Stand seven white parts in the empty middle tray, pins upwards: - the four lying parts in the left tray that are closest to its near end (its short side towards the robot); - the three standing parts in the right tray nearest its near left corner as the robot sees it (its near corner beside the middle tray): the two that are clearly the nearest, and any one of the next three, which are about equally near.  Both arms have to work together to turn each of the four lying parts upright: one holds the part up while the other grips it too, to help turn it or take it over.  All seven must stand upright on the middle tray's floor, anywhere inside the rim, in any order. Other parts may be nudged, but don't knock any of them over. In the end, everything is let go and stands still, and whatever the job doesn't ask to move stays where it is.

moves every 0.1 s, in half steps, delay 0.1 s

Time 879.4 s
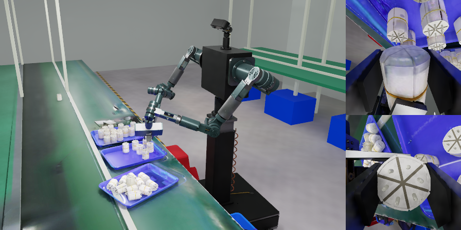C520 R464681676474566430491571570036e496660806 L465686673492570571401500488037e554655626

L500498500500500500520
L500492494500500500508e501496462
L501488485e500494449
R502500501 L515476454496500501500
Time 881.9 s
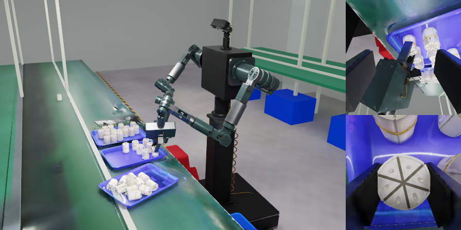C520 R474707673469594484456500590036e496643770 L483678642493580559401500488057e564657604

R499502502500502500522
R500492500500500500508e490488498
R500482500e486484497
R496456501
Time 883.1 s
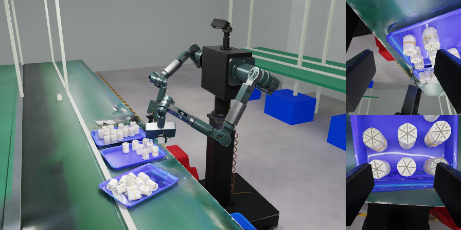C520 R467679690471595485455501589058e482636782 L483678642493580559401500488057e564657604

R441500621503502497500
R446502614e485520601
R446502612503502497500e492520599
R458504593
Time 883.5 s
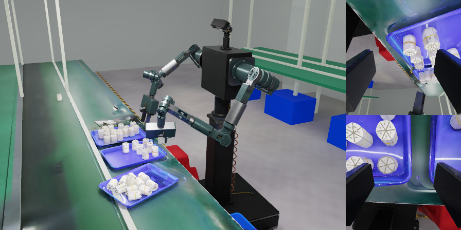C520 R456678714473595486455500590058e476638803 L483678642493580559401500488057e564657604

R461502577
R476502549501500498500
R487502525
R497500509
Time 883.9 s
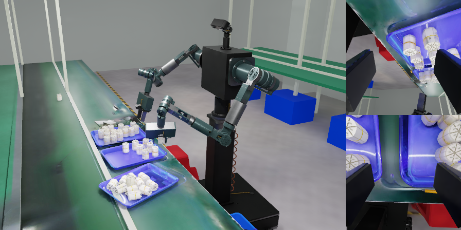C520 R449678728475596488456500590058e474639816 L483678642493580559401500488057e564657604

hold
hold
hold
hold
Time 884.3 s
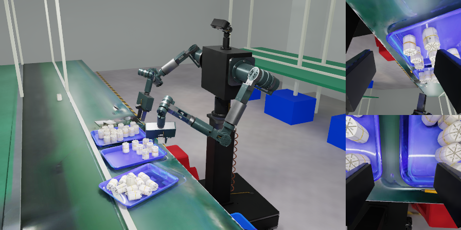C520 R449678728475596487455500590058e474639817 L483678642493580559401500488057e564657604

hold
hold
hold
hold
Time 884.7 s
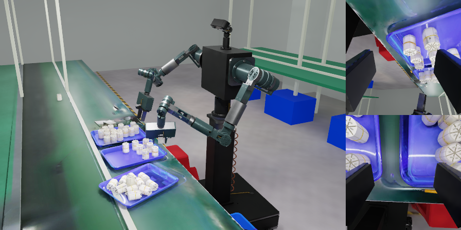C520 R449678728475596487455500590058e474639817 L483678642493580559401500488057e564657604

hold
hold
hold
hold
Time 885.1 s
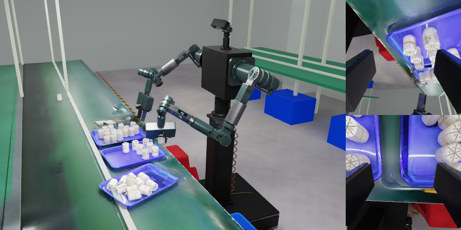C520 R449678728475596487455500590058e474639817 L483678642493580559401500488057e564657604

hold
hold
hold
hold
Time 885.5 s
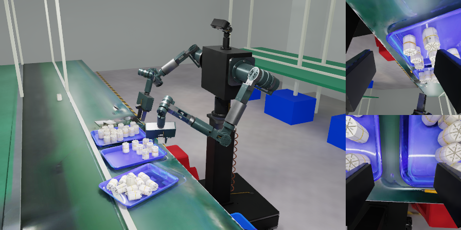C520 R449678728475596487455500590058e474639817 L483678642493580559401500488057e564657604

done
